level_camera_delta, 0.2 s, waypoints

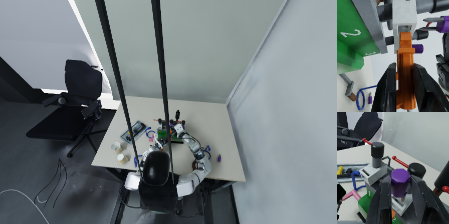R 41 766 500, -60 15 79, 77 -17 61, 19. L 34 846 464, 77 -14 63, 0 -97 -22, 17. Camera 1026, 2 77 63, 100 -2 0

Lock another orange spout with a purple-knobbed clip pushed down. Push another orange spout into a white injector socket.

R501502501499501500481 L498500501500500500483
